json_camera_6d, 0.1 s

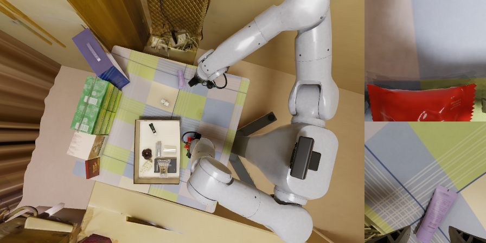R 75 -208 956, -16 1 99, -79 59 -14, 26. L 48 131 1113, -15 0 99, -35 94 -6, 81. Camera 1134, 0 -7 -100
{"right": {"position": [0.075, -0.208, 0.956], "rotation": [0.588, 0.804, 0.084, -0.793, 0.594, -0.136], "gripper": 0.026}, "left": {"position": [0.048, 0.131, 1.113], "rotation": [0.926, 0.350, 0.143, -0.345, 0.937, -0.059], "gripper": 0.081}}

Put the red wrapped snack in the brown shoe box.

{"right": {"position": [0.075, -0.208, 0.956], "rotation": [0.589, 0.804, 0.084, -0.792, 0.595, -0.137], "gripper": 0.027}, "left": {"position": [0.048, 0.129, 1.113], "rotation": [0.927, 0.347, 0.143, -0.342, 0.938, -0.056], "gripper": 0.083}}
